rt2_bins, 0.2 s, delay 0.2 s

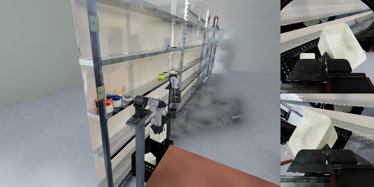R 27 -163 -384, 69 50 -52, 37 -86 -35, 0. L 47 -34 -384, 62 -65 -45, -57 -76 32, 0. Camera -417 1185 522, 43 -83 -35, -89 -46 0

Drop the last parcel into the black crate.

0 128 129 128 129 128 128 255 129 129 127 129 128 128 255
